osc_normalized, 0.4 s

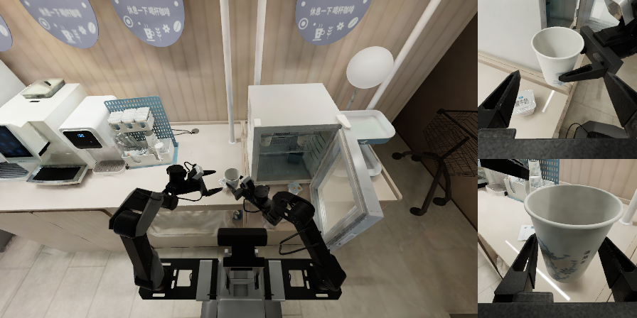R 385 33 202, 72 69 -3, 70 -72 0, 61. L 353 104 254, 39 -88 -26, -91 -40 0, 90. Camera -113 -4 965, 64 1 -77, 0 -100 -2

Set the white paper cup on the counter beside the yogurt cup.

[-0.004, 0.003, -0.003, 0.002, -0.005, 0.003, -0.04, 0.107, -0.180, -0.062, 0.000, 0.000, 0.000, -1.00]
